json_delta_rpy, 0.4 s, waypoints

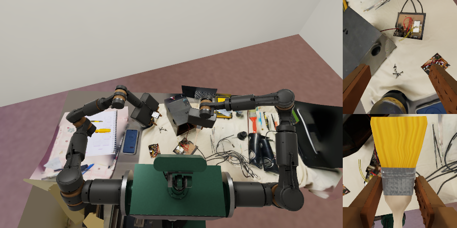R 387 -132 198, 0 -1 -100, -25 -97 1, 27. L 387 101 278, -6 -54 -84, -88 42 -21, 48. Camera -130 32 1237, 50 -1 -87, 2 -100 2

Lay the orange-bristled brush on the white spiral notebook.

{"right": {"position": {"x": -1.3, "y": -1.8, "z": -0.6}, "rotation": {"roll": 0.0, "pitch": 0.3, "yaw": 0.2}, "grip": 0.00}, "left": {"position": {"x": -21.9, "y": -23.0, "z": 17.4}, "rotation": {"roll": -0.5, "pitch": -2.0, "yaw": -1.5}, "grip": 0.65}}
